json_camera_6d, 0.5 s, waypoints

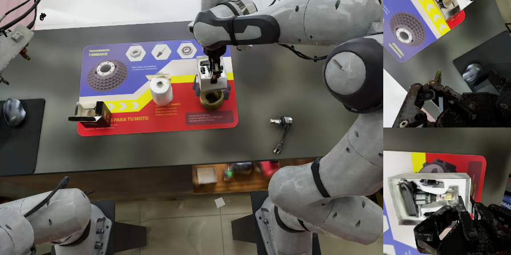R 77 -170 1056, 3 65 76, 10 75 -65, 14. L -505 -164 880, 1 32 95, -49 83 -28, 88. Camera 1054, -1 -33 -94
{"right": {"position": [0.077, -0.170, 1.056], "rotation": [0.995, -0.095, 0.038, 0.097, 0.753, -0.651], "gripper": 0.014}, "left": {"position": [-0.505, -0.164, 0.880], "rotation": [0.873, 0.460, -0.163, -0.488, 0.827, -0.281], "gripper": 0.088}}

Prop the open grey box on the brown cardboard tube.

{"right": {"position": [0.070, -0.169, 1.058], "rotation": [0.995, -0.090, 0.041, 0.095, 0.749, -0.656], "gripper": 0.000}, "left": {"position": [-0.505, -0.164, 0.880], "rotation": [0.872, 0.462, -0.162, -0.490, 0.825, -0.281], "gripper": 0.088}}
